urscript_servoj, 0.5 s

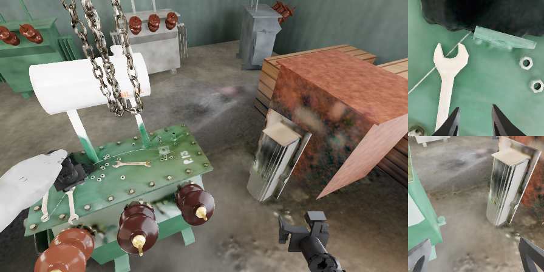R joints 32 -2 -2 125 -4 -26 1, 440 -235 140, 92 2 -39, 1 -100 -2, 89. L joints 36 60 -53 -70 125 33 -55, 612 573 59, 20 21 -96, 66 -75 -3, 32. Torso joints -275. Base. Camera 158 59 775, 72 -1 -69, 0 -100 1
servoj([0.5503, -0.0430, -0.0366, 2.1821, -0.0642, -0.4616, 0.0194]) # right
rq_move(3) # right
servoj([0.6331, 1.0487, -0.9181, -1.2273, 2.1828, 0.5767, -0.9624]) # left
rq_move(164) # left
set_torso([-0.275])
set_base([0.000, 0.000, 0.0000])

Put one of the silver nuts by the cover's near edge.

servoj([0.7501, 0.8800, -0.9639, -1.0629, 2.1701, 0.4416, -1.0248]) # left
rq_move(151) # left
set_base([0.000, 0.000, -0.0042])
